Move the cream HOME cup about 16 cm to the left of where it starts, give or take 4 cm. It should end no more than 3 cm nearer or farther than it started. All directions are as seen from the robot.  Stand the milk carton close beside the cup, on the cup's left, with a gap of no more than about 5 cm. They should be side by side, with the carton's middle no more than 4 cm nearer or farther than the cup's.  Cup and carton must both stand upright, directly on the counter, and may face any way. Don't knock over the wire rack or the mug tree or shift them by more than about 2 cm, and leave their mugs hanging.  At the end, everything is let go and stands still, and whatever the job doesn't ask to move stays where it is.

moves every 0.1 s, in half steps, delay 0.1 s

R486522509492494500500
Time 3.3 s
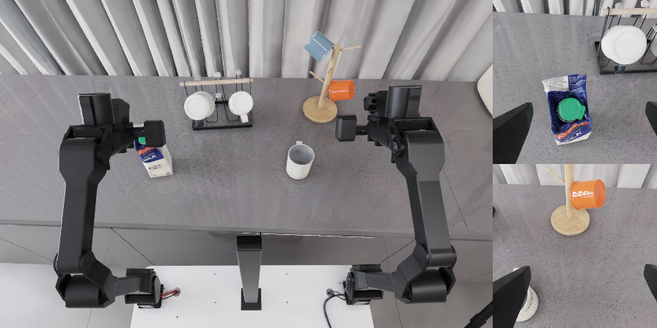C558 R574651374500563578600499501087 L428652372503565576600499497086

R448574523468480497500
R405634532444462492500
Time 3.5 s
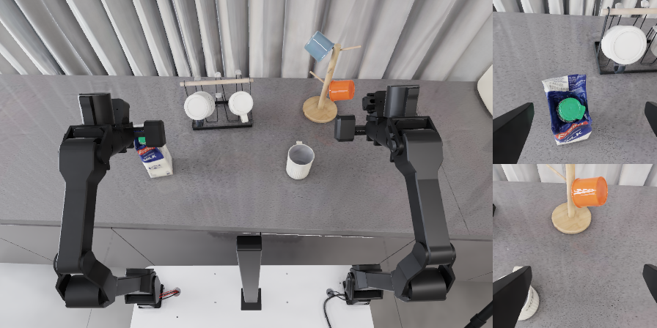C558 R572654376498567575600499504086 L428652372503565576600499497086

R381666519431452489500
R387652500435454488500
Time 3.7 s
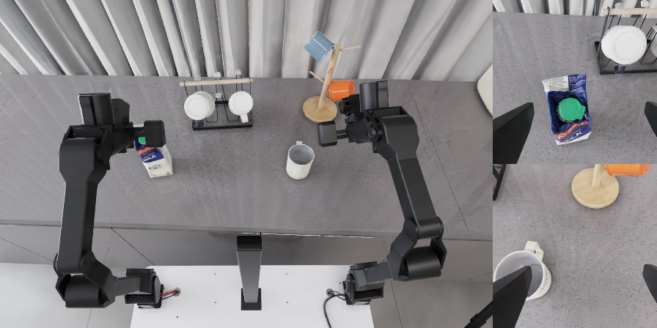C558 R561669378491581558598498519086 L428652372503565576600499497086

R424602490457470493500
R469542493482488496500
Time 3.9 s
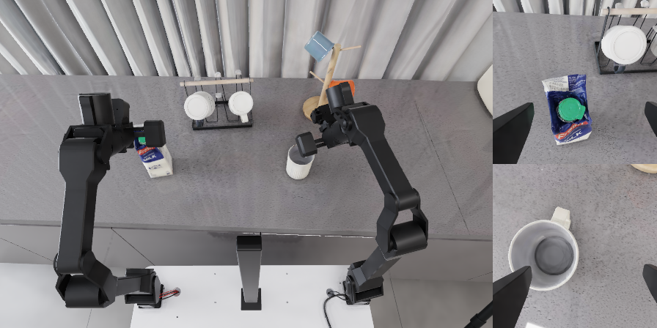C558 R550684378487592537594500534086 L428652372503565576600499497086

R494508499
hold
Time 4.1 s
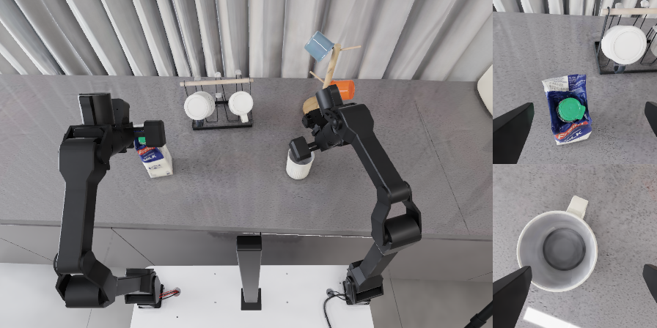C558 R548687377486593533593501537086 L428652372503565576600499497086

hold
hold
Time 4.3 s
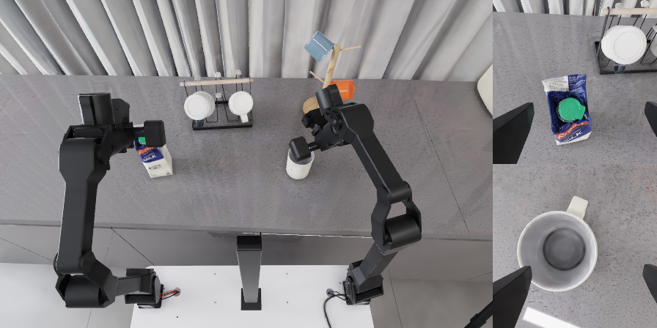C558 R548687377486593533593501537086 L428652372503565576600499497086

hold
L494526507490488500500
L484570517471468500500
L482582517467462503500
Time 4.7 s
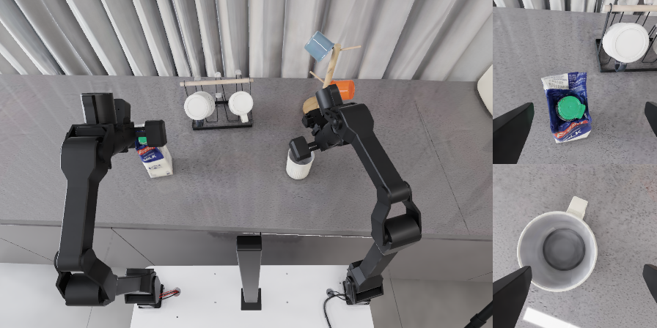C558 R548687377486593533593501537086 L427655373500568573600498502086

L490548508481478502500
L498508502496494501500
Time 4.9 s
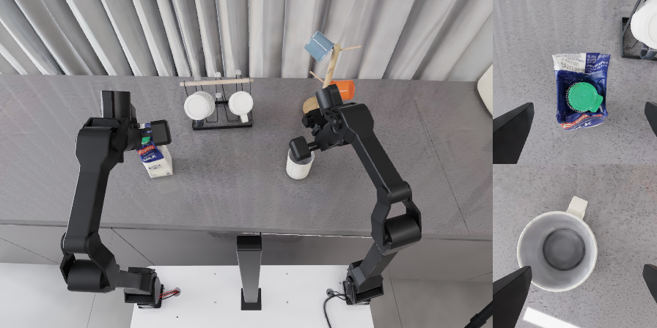C558 R548687377486593533593501537086 L425663375489576564599501516086

hold
hold
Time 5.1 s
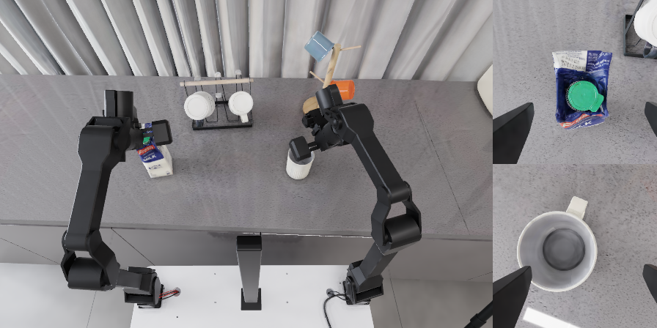C558 R548687377486593533593501537086 L426664375489577563599501516086

hold
hold
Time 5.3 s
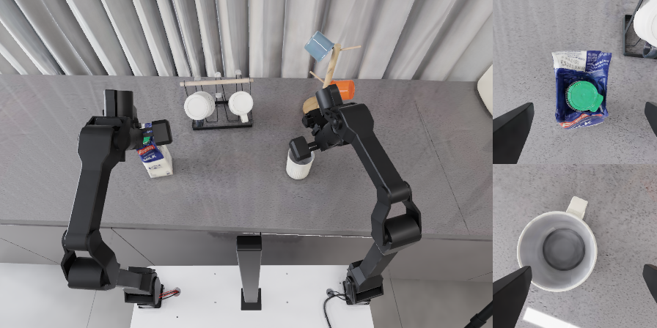C558 R548687377486593533593501537086 L426663375489577563599501516086

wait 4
R503512507498500500464 L500508502
R504522511498500500464 L497512505
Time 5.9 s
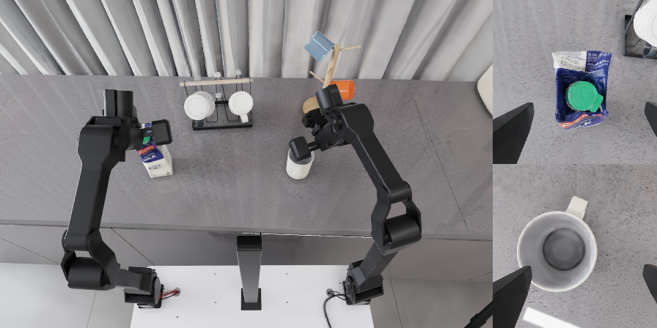C558 R548687377487594533593501537079 L426664375489577563599501516086

R503528513498500500477 L498518508
R501528513 L496514507498500500500
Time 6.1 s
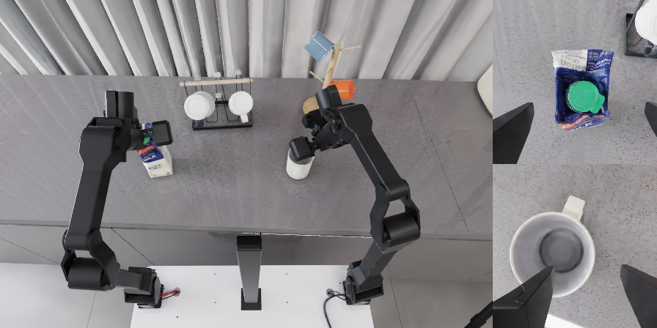C558 R548689378487594532593501536047 L425665375489577563599501516086

R503526513498500500506 L499516506
R504526511 L499514506
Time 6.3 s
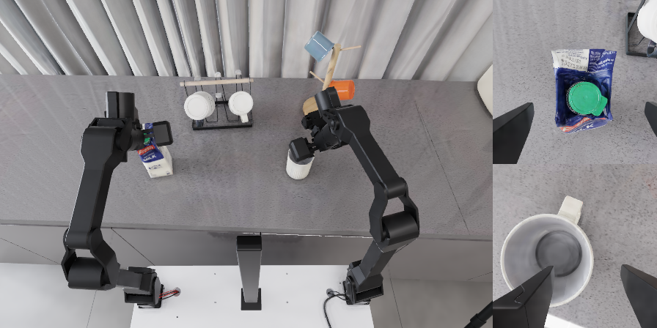C558 R549692380487594531593501536050 L425667376489577563599501517086

R503518507 L501512504
R501514504498500500487 L501516506498502500500
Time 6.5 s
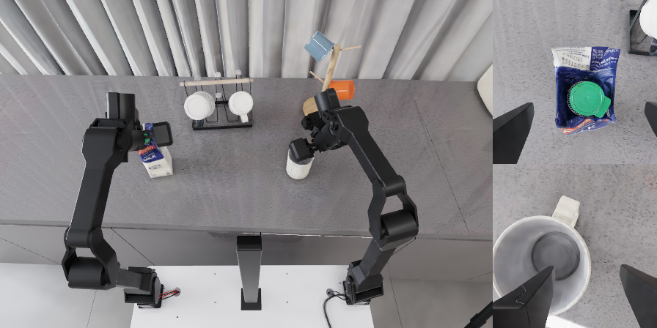C558 R549695381487594531593501536050 L425668377489577562599501517086

R499512504496500499487 L498522510
R497514503 L497528512496500499500
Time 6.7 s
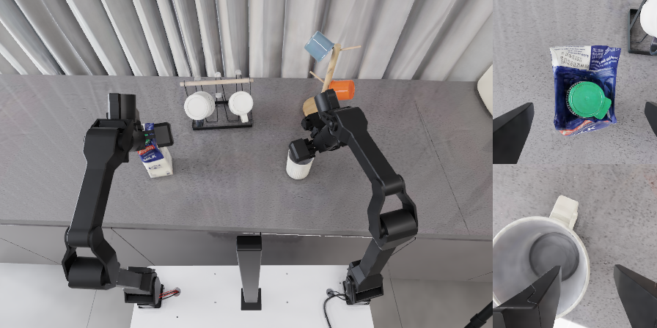C558 R549696381488595530593501536037 L425670377489578562599501516086

R498512502 L497528512
R500514502498498498500 L500528510496500499500
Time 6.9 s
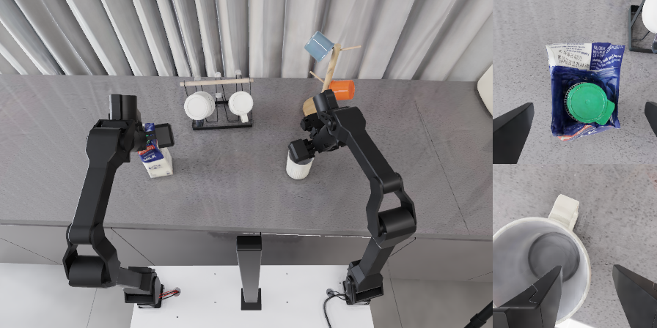C558 R549697381488595529593501536038 L425672378489579561599501516086

R498514502497498497488 L500528510
R499512504498500500488 L497528512496500499500
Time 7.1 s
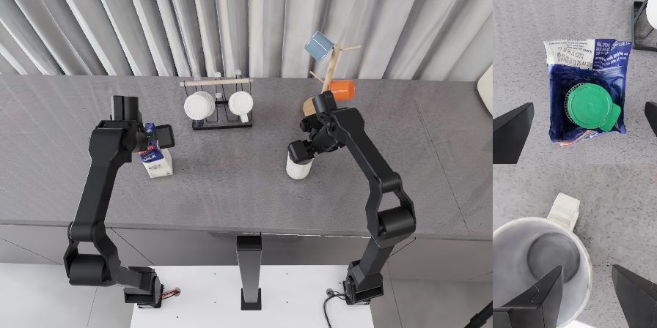C558 R549699382488595528593501536032 L424675379489579560599501516086

R499514504 L499528512
R499514504498500500500 L499528512
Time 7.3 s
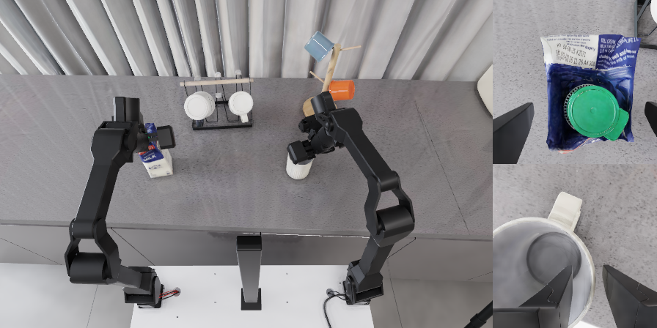C558 R549700382488595528593501537025 L424678380489580559599501516086

R499516504 L499528512496500499500
R499514504498500498495 L498526510496500499494
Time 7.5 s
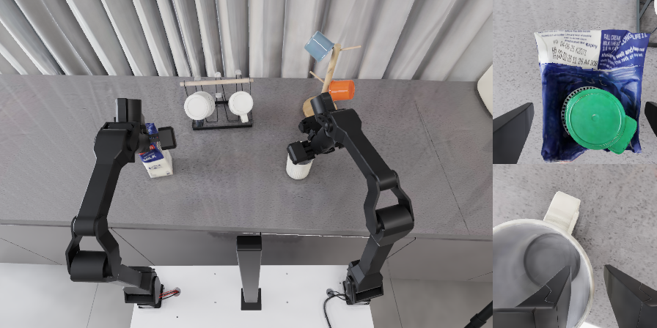C558 R549702382488596527593501537025 L424681382489580559599501516086

R500514502500500498495 L498522508498500500494
R500506502500500500478 L499514504500500500466
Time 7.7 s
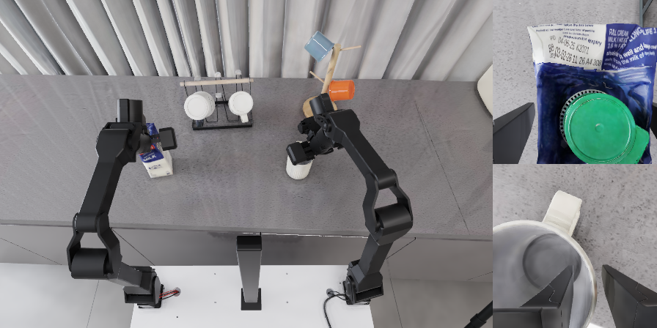C558 R548703382489596526593501537020 L424683382490581558599501516080

R500502500500500500481 L500506502500500500473
R500498500500500500493 L502500500500500500482
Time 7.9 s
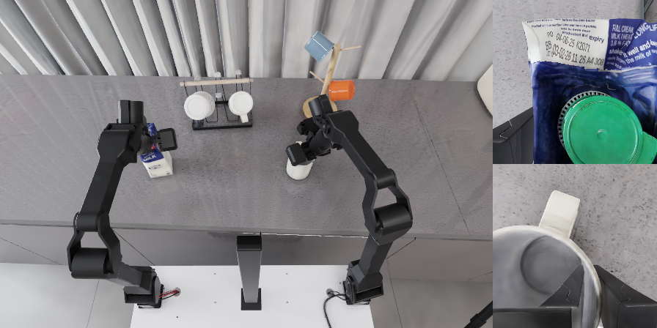C558 R548704383489596526593501537005 L424684383489581558599501517061

L502502500500500500495
L500500500500500500495
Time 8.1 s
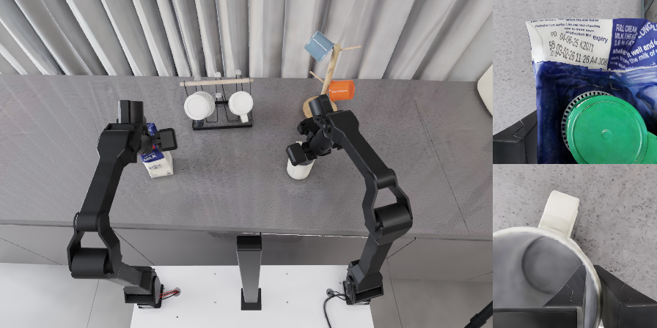C558 R549704382489596526593501537004 L424684383490581558599501516055

L498502500500500500495
R496486501 L504486501500506500505
R494472501500498500496 L506472499500510500500
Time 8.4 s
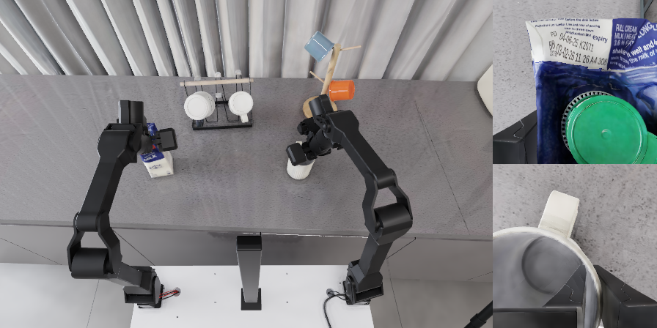C558 R548703383489596526593501537004 L424684383490581558599501516055

R471460502500494500496 L531460499500520500500
R446456503500490500496 L556456498500528500500
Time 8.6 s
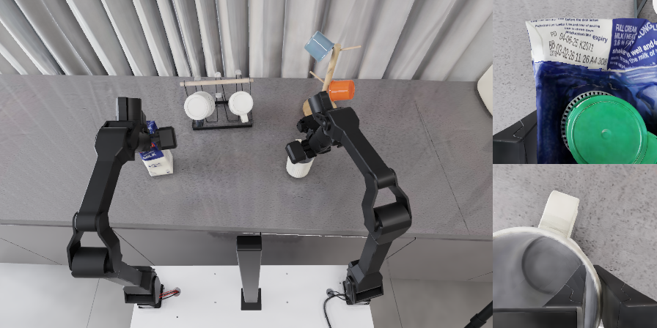C558 R547700383489596526593501538004 L425681383492581558599501512055

R461472502500494500496 L541472499500520500500
R486492499 L515490499500508498500
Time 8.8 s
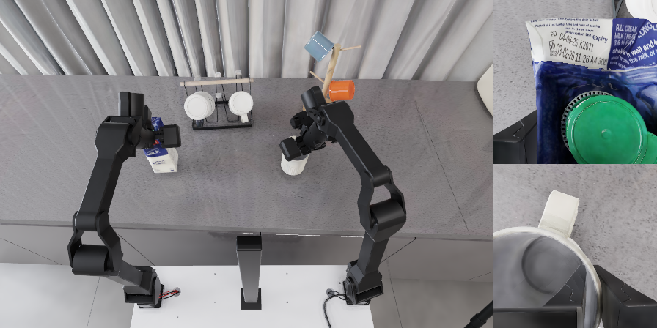C558 R542696383488596526591501541004 L431677383498581559600501502055

hold
hold
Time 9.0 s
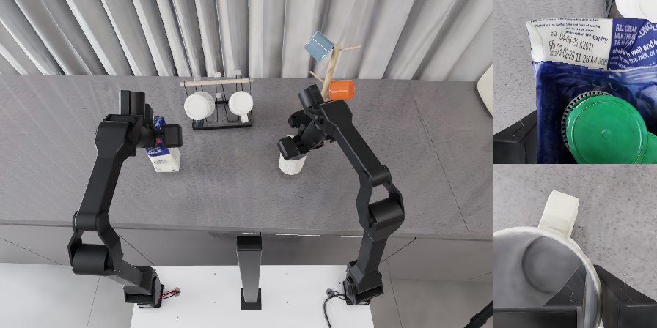C558 R541696383488596526591501541004 L431676383499581558600500500055

hold
hold
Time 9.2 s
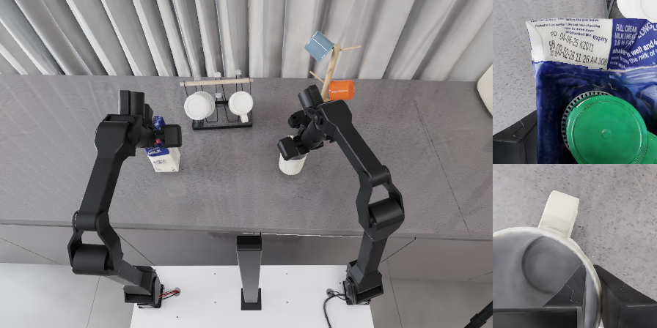C558 R541696383488596526591501541004 L431676383499581559600500500055

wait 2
R492500500502498500508 L513502499500502500508
R483504502 L525502499500504500500
R477504501 L529504498500506500500
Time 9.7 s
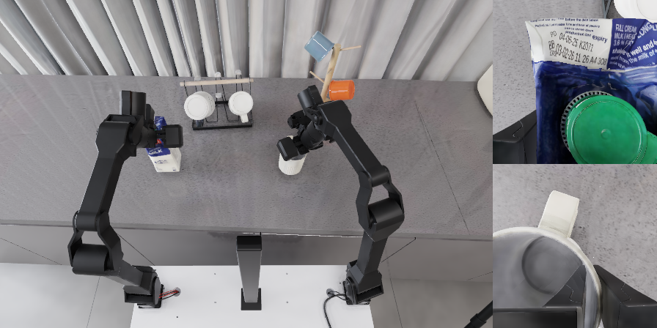C558 R540696383487596526591501541004 L433676382500581559600500499056

R477504501 L529504498500506500500
R479504502498498500500 L531506499500506500500
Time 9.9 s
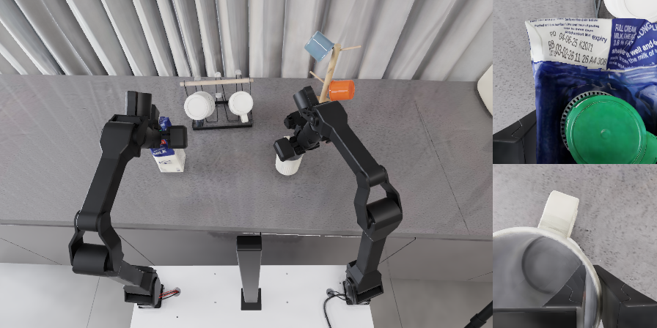C558 R538696383487596526591501541004 L436677382502581559600500497057

R477502501 L529502498500506502500
R479502502 L529504500500506502500
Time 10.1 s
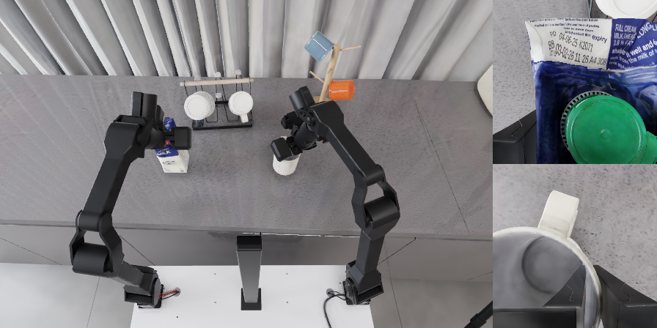C558 R535697383487596526591501542004 L439677382503581558600500495057

R484504500 L522502501
R483504502 L523504499500504500500
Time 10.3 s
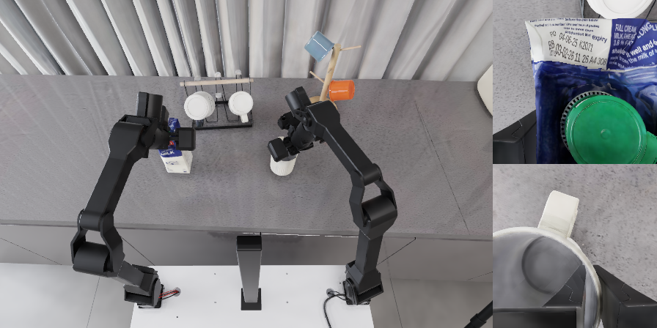C558 R533697383487596525591501543004 L442677382504581558600501493057

R479502502500498500500 L525504497500506500500
R477502501 L529504498
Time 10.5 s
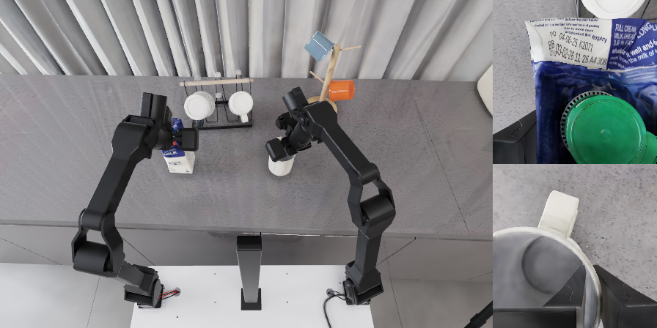C558 R532697383487596525591501543004 L444678382505581558600501491057

R479504502 L529506498500506500500
R479504502500498500500 L529504500
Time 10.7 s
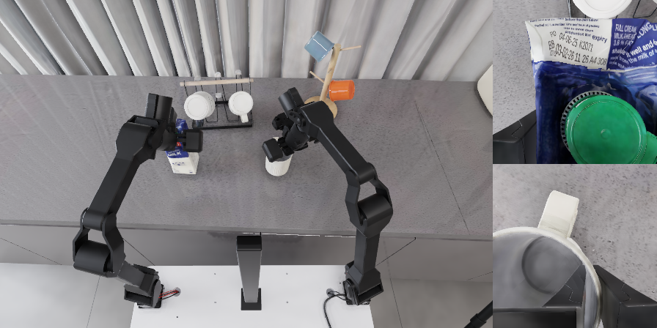C558 R529698383487596525590501543004 L447678381506581558599501489057

R479504502 L529504500500506500500
R477502501 L531504499500506500500
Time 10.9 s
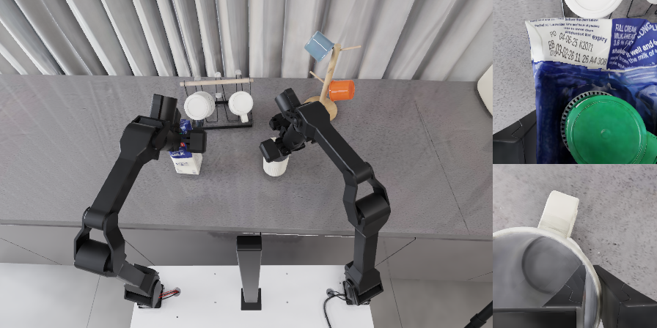C558 R527698383487596525590501544004 L450678381507581558599501487057

R482500500 L523504499
R484502500500498500500 L523504499500506500500
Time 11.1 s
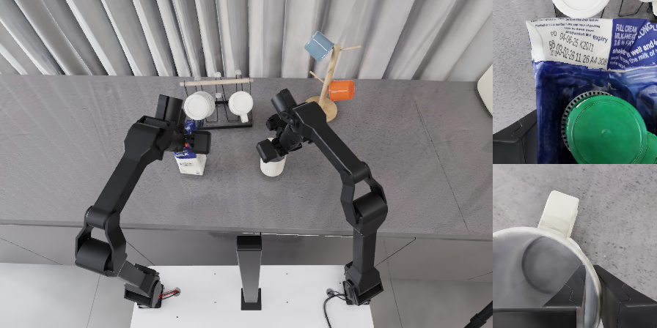C558 R525699383487596525590501544004 L453679381508581558599501485057

R479504502 L527502500500506500500
R477502501 L531502501500506500500
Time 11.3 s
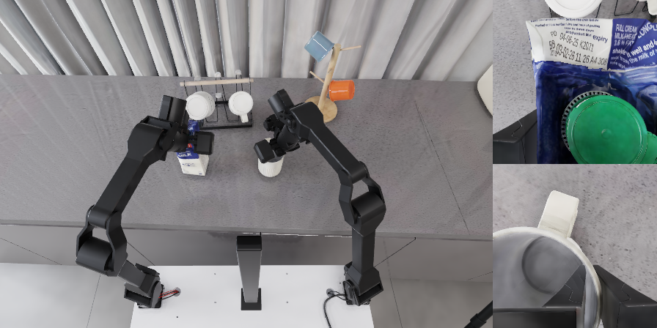C558 R523699383487596525589501545004 L455679381509581558599501484057

R477504501500498500500 L531504501500506500500
R479504502 L529504498
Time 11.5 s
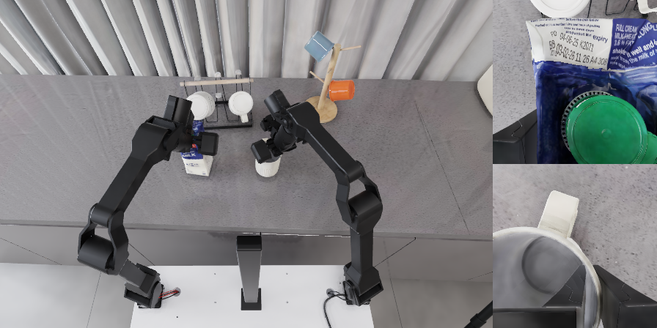C558 R521699383486596525589501545004 L458679381510581558598501481057

R479504502 L529502500500506500500
R479502502500498500500 L531502501500506500500
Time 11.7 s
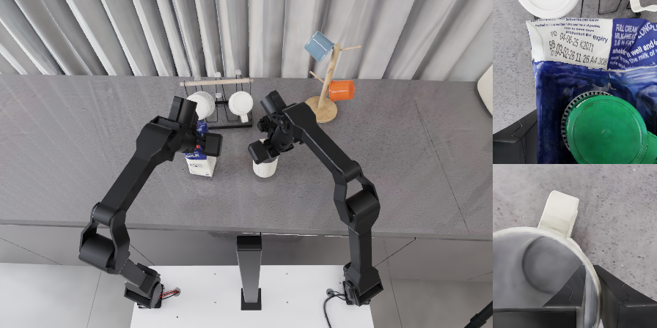C558 R519700384486596525589501546004 L461680381511581557598501480057

R482500500 L523502499
R484504500 L523504499500504500500
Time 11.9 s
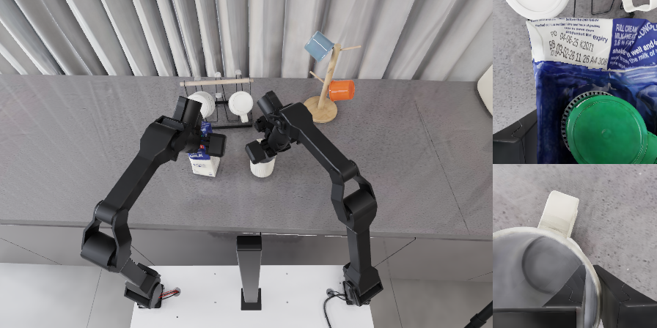C558 R517700384486596525589501546004 L464680381512581557597501478057

R483502502 L525504499500506500500
R483502502500498500500 L522502501
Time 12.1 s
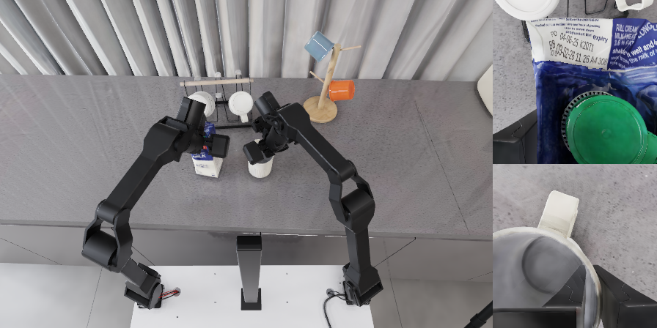C558 R515700384486596525588501547004 L466681380513581557597501476057

R484502500 L522502501500504500500
R484502500 L518502500500504500500
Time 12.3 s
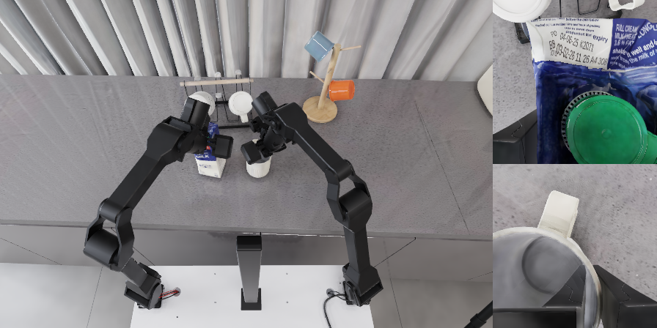C558 R513700384486596525588501547004 L469681380514581557597501475057

R486502499 L516504500500504500500
R488502499 L515502499500504500500
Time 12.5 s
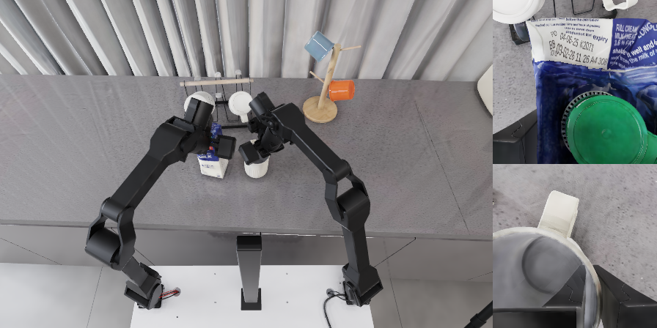C558 R512701384486596525588501548004 L471681380515581556596501473057

R490502500500498500500 L516502500
R492500500 L514502501500504500500
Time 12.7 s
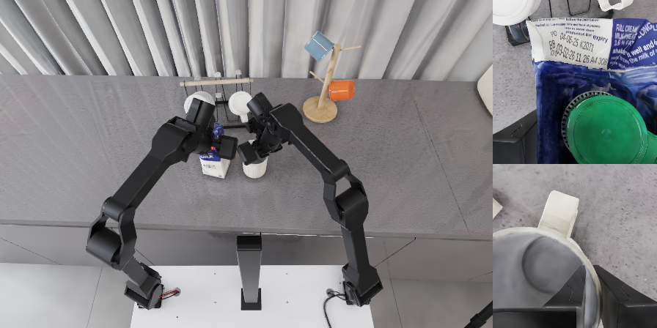C558 R511701384486596525588501548004 L472681380516581556596501472057

R494500501 L513502499
R492502500 L510502500
